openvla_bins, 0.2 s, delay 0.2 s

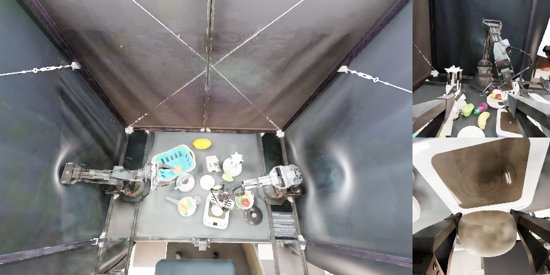R 68 440 1078, -16 74 66, 94 33 -13, 63. L -178 204 955, 100 -3 -1, 2 87 -50, 64. Camera 1243, 3 -43 -90

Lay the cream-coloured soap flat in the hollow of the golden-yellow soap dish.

116 113 116 127 121 138 15 128 128 128 128 128 128 255
